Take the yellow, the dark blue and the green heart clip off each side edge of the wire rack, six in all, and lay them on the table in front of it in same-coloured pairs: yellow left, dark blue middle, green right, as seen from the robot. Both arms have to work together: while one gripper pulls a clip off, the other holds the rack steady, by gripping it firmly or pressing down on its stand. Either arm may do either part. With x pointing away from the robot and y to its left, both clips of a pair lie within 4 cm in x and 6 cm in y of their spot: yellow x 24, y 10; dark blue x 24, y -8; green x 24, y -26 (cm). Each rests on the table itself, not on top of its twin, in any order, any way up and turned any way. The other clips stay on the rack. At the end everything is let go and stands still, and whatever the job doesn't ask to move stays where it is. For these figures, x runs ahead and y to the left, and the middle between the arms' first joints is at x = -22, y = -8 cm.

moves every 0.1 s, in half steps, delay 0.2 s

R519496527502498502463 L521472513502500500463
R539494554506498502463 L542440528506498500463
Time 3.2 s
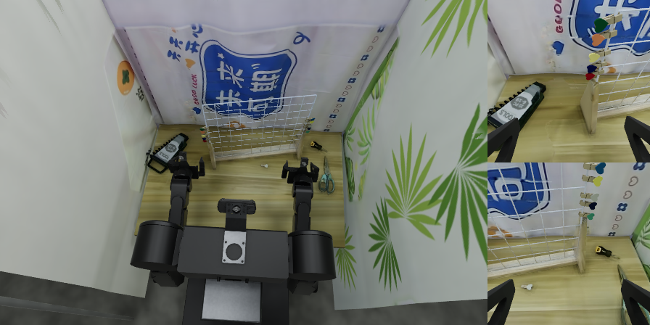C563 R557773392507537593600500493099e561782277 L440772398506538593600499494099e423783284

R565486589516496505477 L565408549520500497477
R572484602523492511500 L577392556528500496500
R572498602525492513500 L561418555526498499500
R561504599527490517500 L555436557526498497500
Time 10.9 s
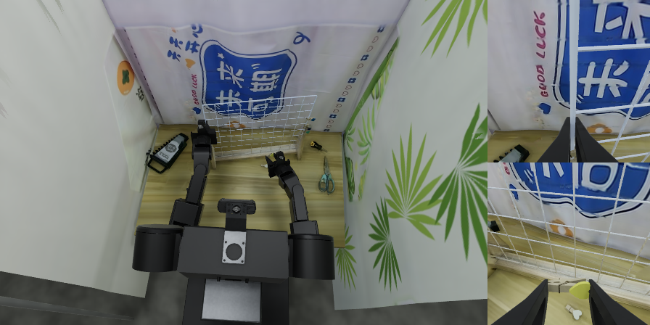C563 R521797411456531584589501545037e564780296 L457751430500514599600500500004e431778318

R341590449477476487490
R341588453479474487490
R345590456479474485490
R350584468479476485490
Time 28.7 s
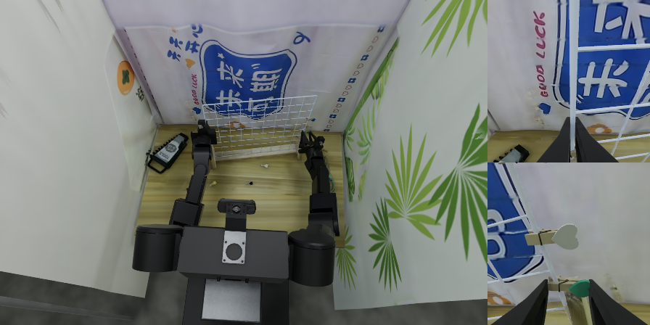C563 R573787441483495598595526518037e583764321 L457751430500514599600500500004e431778318

R552508493
R536506494
R520500497
R516496499
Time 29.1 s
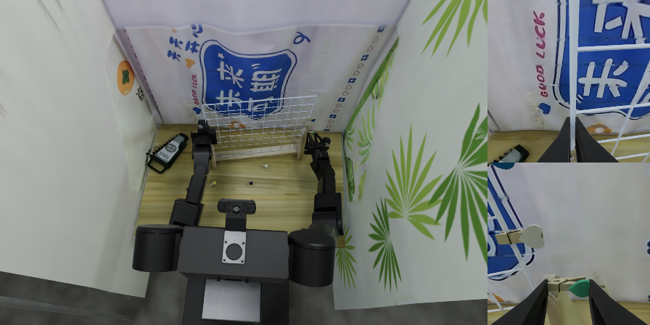C563 R580789440485496599595525516037e585762321 L457751430501514599600500500004e431778318

R516496499
R516496499
R516496499
R514496499
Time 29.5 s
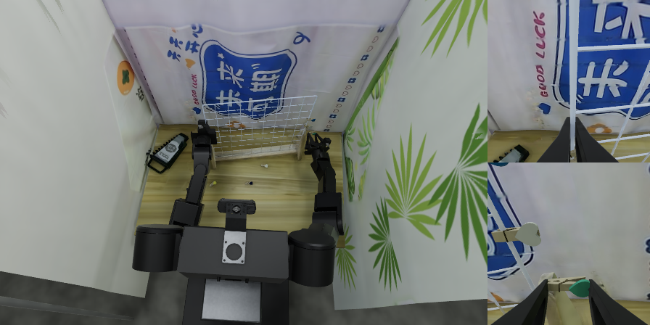C563 R580789440485496599595526516037e585762321 L457751430501514599600500500004e431778318

R514496499
R508498500
hold
hold
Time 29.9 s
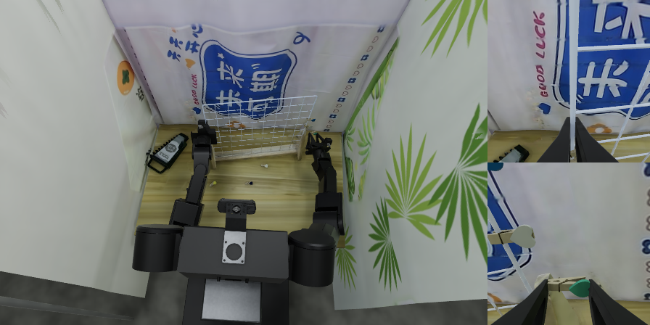C563 R581789440485496599595526515037e586762320 L457751430501514599600500500004e431778318

hold
R498504468498500498490
R493508436494500498490
R470532393482500493490
R449564371467502488490
R419564376461500488490
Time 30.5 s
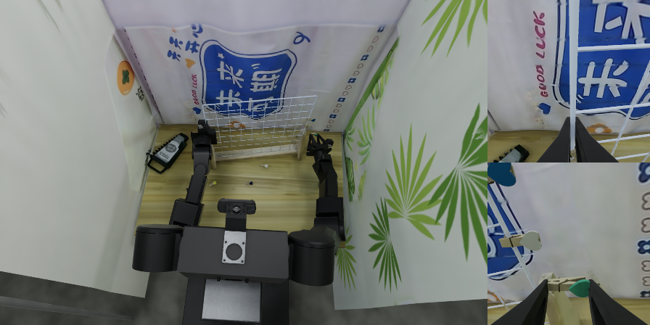C563 R582791432488505599597524510037e586766311 L457751430501514599600500500004e431778318

R408558395457498484490
R395562412455498484490 L500500500500500500527
R385578418453498487490 L500502500500500500527
R386596424453498489490 L501506478500500500540e489504485
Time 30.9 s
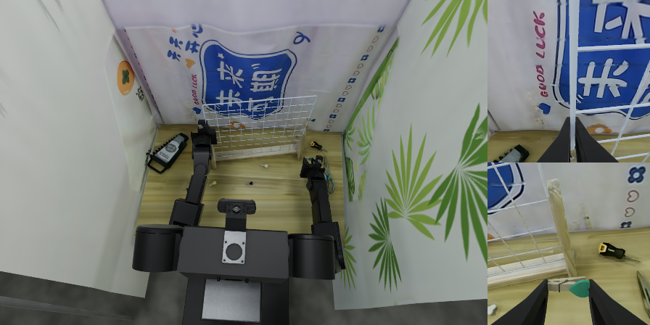C563 R572807411496540592599513499037e583774292 L457751430500514599600500500010e430778317

R398604431455498488490 L500510458502500498535e488512465
R421594448464498492490 L503530444508500494523
R437590455470500494490 L501550442509496487508
R460582466478500493490e458514504 L502570458509494483500
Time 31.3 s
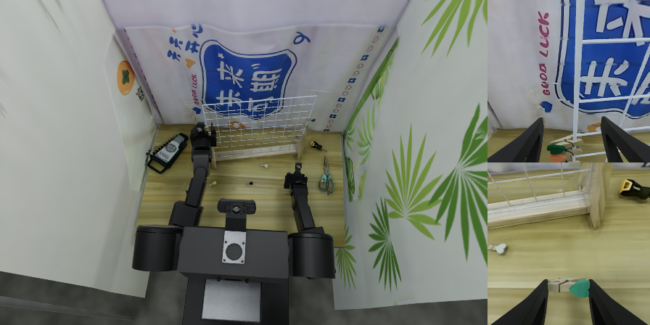C563 R555824400501565576600503496037e574778290 L456753425499510599600498502060e430780313

R465570476486498499490 L502574472513494479500
R477550485490500501490 L498578494509494481500e514508467
R489536491494500498490 L488588503505492486500e505504482
R492518500 L493572512502494492500
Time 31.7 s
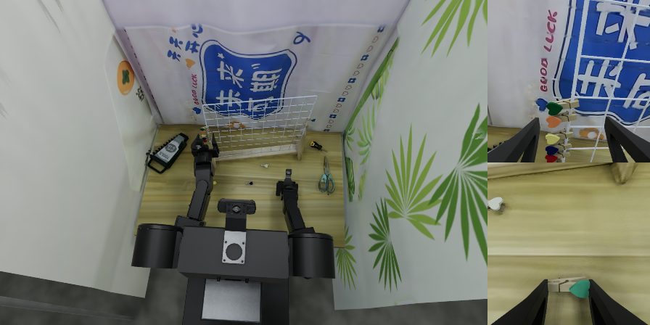C563 R551838394504574567600500494037e569780291 L457763419496498600599483503061e433783302

R486510501 L495562514498496492500
R484506499 L497540516500496494500
R484504499 L499526516
R484504499500500500519 L499510516e491496519
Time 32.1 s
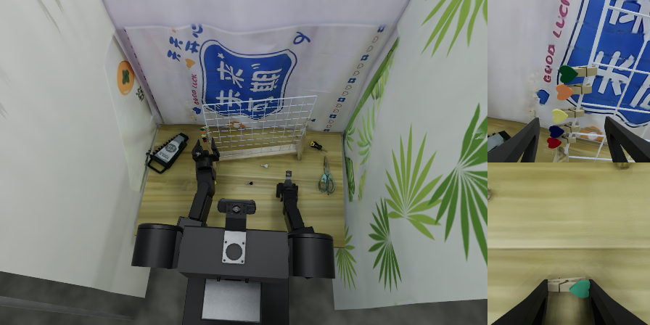C563 R552840395505574567600499494037e568780292 L455773420492495600597479506061e433783301

R484504499498500500519 L499500514e487496519
R482504497498498502514 L504498508
R490500501 L504502504
L502502504
